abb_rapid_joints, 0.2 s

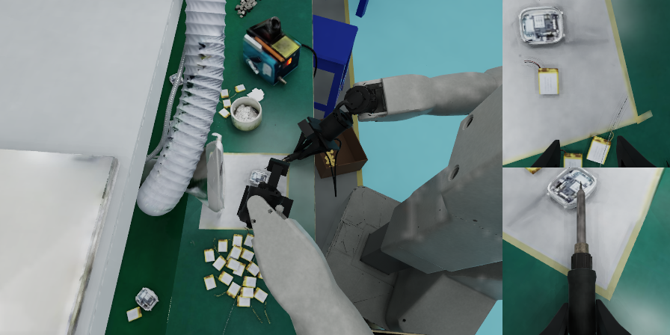R joints 8 -22 31 113 3 -46 25, 419 14 28, 42 57 -71, 80 -60 -1, 19. L joints 3 48 -22 -116 -26 42 80, 423 216 95, 5 -30 -95, -99 -15 0, 39. Camera 353 433 807, 19 -37 -91, -89 -46 0
T_ROB_R: MoveAbsJ [8.2,-22.3,30.6,112.5,3.0,-46.1,25.5], vmax, fine, tool0;
T_ROB_R: g_MoveTo 19.3;
T_ROB_L: MoveAbsJ [2.8,48.0,-22.4,-116.4,-25.9,41.9,80.0], vmax, fine, tool0;
T_ROB_L: g_MoveTo 39.3;

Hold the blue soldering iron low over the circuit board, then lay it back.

T_ROB_R: MoveAbsJ [8.7,-23.8,27.0,112.7,1.9,-46.4,25.6], vmax, fine, tool0;
T_ROB_R: g_MoveTo 0.0;
T_ROB_L: MoveAbsJ [2.6,48.1,-22.3,-116.2,-25.7,41.5,80.0], vmax, fine, tool0;
T_ROB_L: g_MoveTo 40.9;
